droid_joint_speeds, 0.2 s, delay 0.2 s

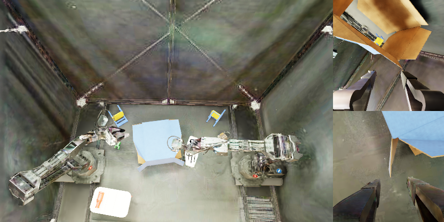R joints -7 -6 21 6 56 3, 22 -82 180, -4 32 -95, 98 -19 -11, 27. L joints 58 -48 75 -90 31 69, 149 240 187, 37 -85 -38, 66 53 -53, 43. Camera -234 23 1239, 44 -1 -90, 2 -100 1

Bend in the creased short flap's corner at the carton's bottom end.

[0.00, 0.00, -0.01, -0.01, 0.01, 0.01, 0.49, 0.27, 0.32, 0.00, -0.12, 0.45, -0.23, 0.15]
